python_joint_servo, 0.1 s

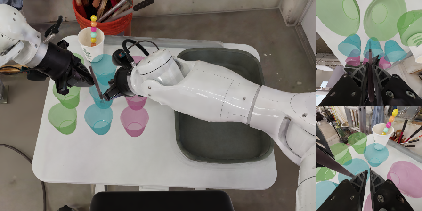R joints -20 -68 -2 -83 89 35 -20, 521 114 72, 43 51 -74, 71 -70 -7, 3. L joints 9 -37 5 -77 134 -16 60, 484 154 137, 7 -63 -77, 99 15 -3, 12. Camera -3 8 858, 50 -2 -87, 0 -100 3
right.servo_j([-0.345, -1.188, -0.033, -1.450, 1.560, 0.608, -0.348])
right.gripper.move(0.003)
left.servo_j([0.150, -0.645, 0.094, -1.347, 2.342, -0.275, 1.042])
left.gripper.move(0.012)

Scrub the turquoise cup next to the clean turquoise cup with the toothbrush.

right.gripper.move(0.000)
left.servo_j([0.104, -0.619, 0.087, -1.395, 2.357, -0.309, 1.042])
left.gripper.move(0.000)
